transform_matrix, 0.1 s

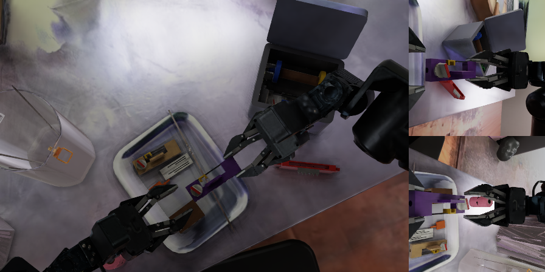R 309 -64 164, -25 77 -59, 95 31 0, 30. L 271 56 146, 29 -89 -35, -95 -31 1, 40. Camera 206 25 1006, 19 -5 -98, -26 -97 0
right matrix: -0.185 0.950 -0.251 0.309 0.561 0.312 0.766 -0.064 0.807 0.001 -0.591 0.164; gripper: 0.030
left matrix: 0.112 -0.951 0.287 0.271 -0.330 -0.308 -0.893 0.056 0.937 0.005 -0.348 0.146; gripper: 0.040

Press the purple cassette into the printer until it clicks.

right matrix: -0.184 0.950 -0.251 0.309 0.562 0.311 0.766 -0.064 0.806 0.000 -0.591 0.164; gripper: 0.000
left matrix: 0.112 -0.952 0.286 0.272 -0.331 -0.307 -0.892 0.047 0.937 0.005 -0.349 0.147; gripper: 0.041
